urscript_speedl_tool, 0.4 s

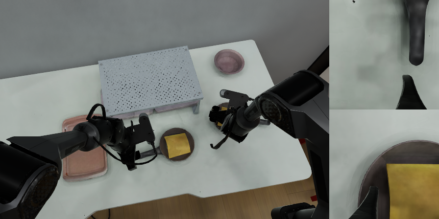R 232 815 357, 20 82 53, 96 -5 -29, 84. L -94 752 211, 20 98 5, 33 -2 -95, 43. Camera 859, 0 91 42, 100 0 0

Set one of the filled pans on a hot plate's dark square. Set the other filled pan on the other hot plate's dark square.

speedl(in_tool([0.059, 0.075, -0.075, 0.12, -0.36, 0.72]), a=5) # right
rq_move(54) # right
speedl(in_tool([0.000, 0.000, 0.000, 0.00, 0.00, 0.00]), a=5) # left
rq_move(145) # left
